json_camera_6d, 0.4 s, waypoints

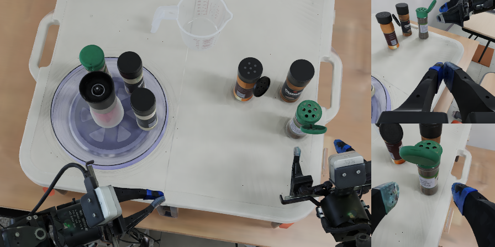R 213 38 841, -17 -77 61, 98 -17 6, 60. L -37 109 767, 91 -27 30, 36 89 -29, 0. Camera 911, 0 -30 -96
{"right": {"position": [0.213, 0.038, 0.841], "rotation": [-0.060, -0.609, -0.791, 0.983, -0.172, 0.058], "gripper": 0.060}, "left": {"position": [-0.037, 0.109, 0.767], "rotation": [0.189, -0.369, -0.910, 0.360, 0.888, -0.285], "gripper": 0.000}}

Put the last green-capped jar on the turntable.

{"right": {"position": [0.213, 0.036, 0.858], "rotation": [-0.064, -0.600, -0.797, 0.983, -0.176, 0.054], "gripper": 0.060}, "left": {"position": [-0.037, 0.109, 0.767], "rotation": [0.189, -0.372, -0.909, 0.360, 0.887, -0.288], "gripper": 0.000}}
